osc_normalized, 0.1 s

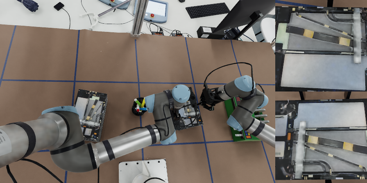R 418 -359 81, -3 24 -97, 99 13 0, 0. L 394 -189 67, 3 -25 -97, -99 -13 1, 88. Camera 149 195 980, 36 -18 -92, -7 -98 17

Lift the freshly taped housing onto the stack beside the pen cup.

[0.000, 0.001, 0.017, 0.000, 0.000, 0.000, 1.00, 0.000, 0.000, 0.015, 0.000, 0.000, 0.000, -1.00]
